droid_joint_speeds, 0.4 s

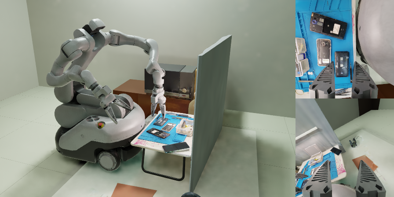R joints -101 13 27 -168 56 -68 -24, 336 -282 217, 76 -3 -65, -33 -88 -34, 119. L joints -29 36 109 -106 -21 64 -49, 431 131 58, -2 7 -100, -99 11 3, 81. Camera 968 -1615 867, -31 88 -34, 94 34 0

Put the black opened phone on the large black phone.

[0.00, 0.00, 0.00, 0.00, 0.00, 0.00, 0.00, 0.01, -0.20, -0.15, 0.34, 0.17, -0.53, -0.20, 0.46, 0.33]
